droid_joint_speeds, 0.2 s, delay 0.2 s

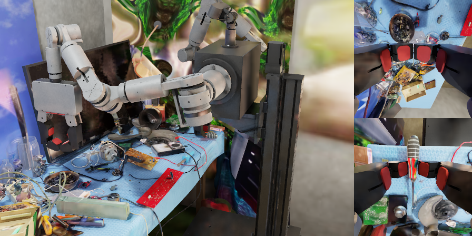R joints 43 106 83 111 -147 -33 -23, 214 -357 18, -11 0 -99, 1 100 0, 3. L joints -165 -82 124 -61 -43 124 57, 525 410 191, 0 0 -100, -100 0 0, 0. Camera -420 1593 866, 35 -87 -34, -93 -37 0

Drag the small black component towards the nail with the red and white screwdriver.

[0.04, 0.00, 0.01, 0.05, 0.01, 0.04, -0.02, 0.57, 0.00, 0.00, 0.00, 0.00, 0.00, 0.00, 0.00, 1.00]
